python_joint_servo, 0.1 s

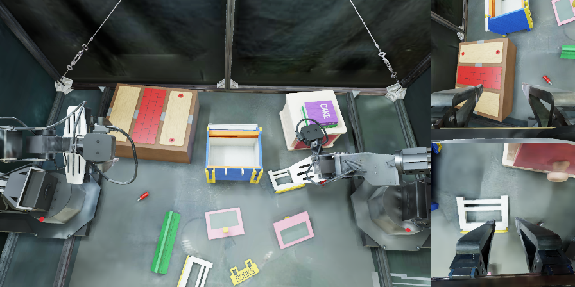R joints -13 -12 53 -22 41 78, 104 -233 50, 28 9 -96, 29 -96 0, 28. L joints 1 -45 42 24 67 1, 90 260 240, 38 -42 -83, -91 -1 -41, 59. Camera -154 8 792, 42 3 -91, 3 -100 -1
right.servo_j([-0.230, -0.207, 0.930, -0.390, 0.718, 1.354])
right.gripper.move(0.028)
left.servo_j([0.015, -0.787, 0.740, 0.426, 1.177, 0.018])
left.gripper.move(0.059)

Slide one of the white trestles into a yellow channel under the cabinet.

right.servo_j([-0.226, -0.177, 0.945, -0.412, 0.682, 1.386])
right.gripper.move(0.029)
